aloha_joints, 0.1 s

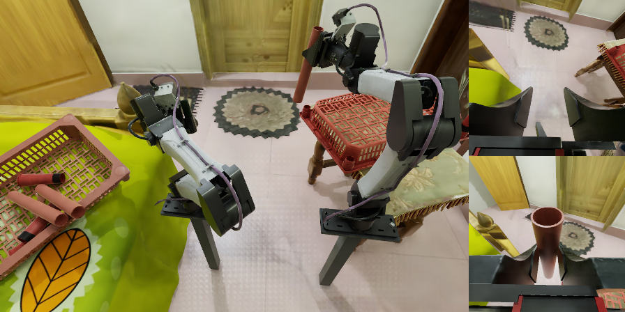R joints 10 82 59 26 -29 8, 430 -84 328, 77 63 6, 64 -76 -11, 33. L joints 49 28 29 -33 48 12, 208 303 186, 93 -6 -35, 1 -98 20, 62. Camera -406 2 720, 66 16 -73, 16 -98 -7
[0.848, 0.491, 0.513, -0.576, 0.837, 0.214, 0.71, 0.175, 1.423, 1.028, 0.461, -0.510, 0.139, 0.38]

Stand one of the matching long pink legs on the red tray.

[0.966, 0.565, 0.644, -0.803, 0.713, 0.314, 0.72, 0.096, 1.382, 1.007, 0.416, -0.449, 0.121, 0.00]
